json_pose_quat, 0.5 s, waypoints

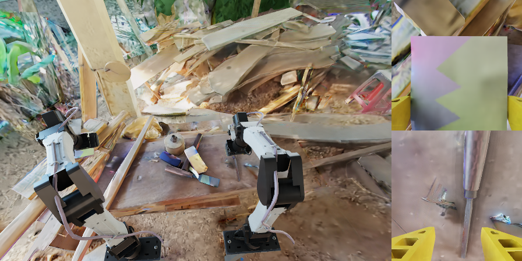R 353 -223 98, 24 1 -97, 6 -100 0, 41. L 385 460 190, 51 21 -84, 25 -96 -9, 85. Camera -117 -11 826, 65 -4 -76, -7 -100 -1
{"right": {"position": [0.353, -0.223, 0.098], "rotation": [0.004, -0.992, -0.029, -0.120], "gripper": 0.041}, "left": {"position": [0.385, 0.460, 0.190], "rotation": [0.080, -0.952, -0.110, -0.275], "gripper": 0.085}}

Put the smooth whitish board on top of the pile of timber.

{"right": {"rotation": [0.004, -0.992, -0.028, -0.127]}, "left": {"position": [0.435, 0.624, 0.191], "rotation": [0.115, -0.861, -0.419, -0.266], "gripper": 0.044}}
